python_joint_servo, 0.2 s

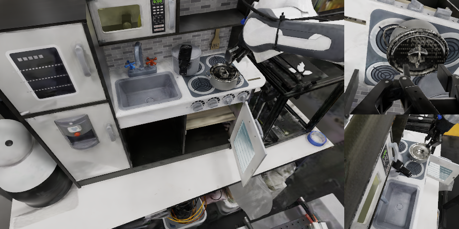R joints 7 0 -4 -110 5 130 -14, 647 49 652, 35 8 -93, -23 97 0, 44. Camera 66 474 1151, 61 -19 -77, -30 -95 0
arm.servo_j([0.122, 0.006, -0.067, -1.914, 0.083, 2.275, -0.244])
arm.gripper.move(0.044)

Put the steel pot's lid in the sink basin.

arm.servo_j([0.127, 0.016, -0.062, -1.903, 0.072, 2.296, -0.215])
